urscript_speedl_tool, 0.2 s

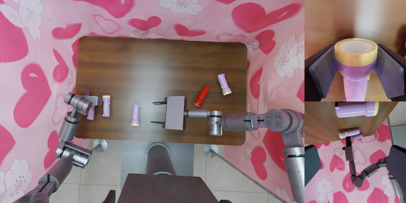R 14 904 -12, -89 45 2, -9 -14 -99, 82. L -342 1033 48, -3 100 0, 100 3 -5, 45. Camera 1068, 0 100 5, 100 0 0

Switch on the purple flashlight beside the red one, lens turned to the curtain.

speedl(in_tool([0.000, 0.000, 0.000, 0.00, 0.00, 0.00]), a=5) # right
rq_move(0) # right
speedl(in_tool([-0.002, 0.001, 0.007, -0.01, 0.00, -0.03]), a=5) # left
rq_move(57) # left
